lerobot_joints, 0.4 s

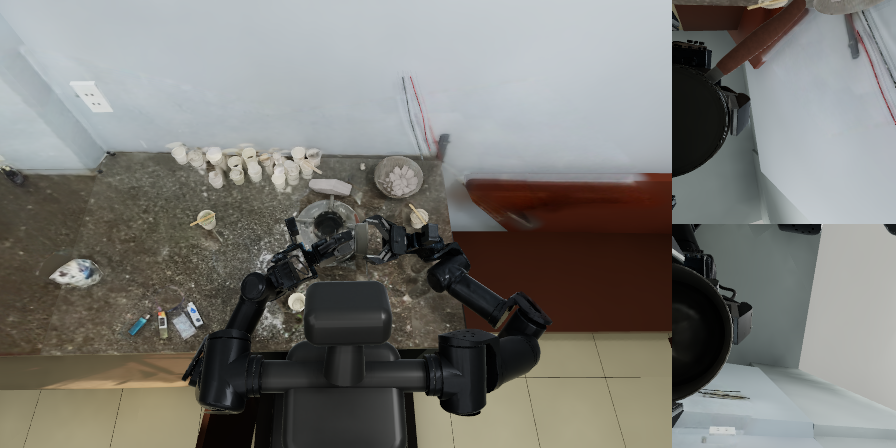R joints -25 -49 54 -99 -60 -34 55, 370 -59 253, -6 94 34, 99 0 17, 94. L joints 1 20 -17 -122 117 39 17, 374 -42 244, 42 -90 7, -17 0 99, 107. Camera -96 18 1245, 46 0 -89, 0 -100 0
{"right_j1.pos": -24.7, "right_j2.pos": -49.3, "right_j3.pos": 53.7, "right_j4.pos": -98.7, "right_j5.pos": -60.3, "right_j6.pos": -34.1, "right_j7.pos": 55.1, "right_grip.pos": 88, "left_j1.pos": 1.0, "left_j2.pos": 20.4, "left_j3.pos": -16.5, "left_j4.pos": -122.0, "left_j5.pos": 117.0, "left_j6.pos": 38.9, "left_j7.pos": 17.4, "left_grip.pos": 100}

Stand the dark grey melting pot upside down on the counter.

{"right_j1.pos": -24.7, "right_j2.pos": -49.3, "right_j3.pos": 53.6, "right_j4.pos": -98.7, "right_j5.pos": -60.3, "right_j6.pos": -34.1, "right_j7.pos": 55.1, "right_grip.pos": 78, "left_j1.pos": 0.0, "left_j2.pos": 17.9, "left_j3.pos": -19.2, "left_j4.pos": -122.3, "left_j5.pos": 115.0, "left_j6.pos": 37.4, "left_j7.pos": 19.1, "left_grip.pos": 100}
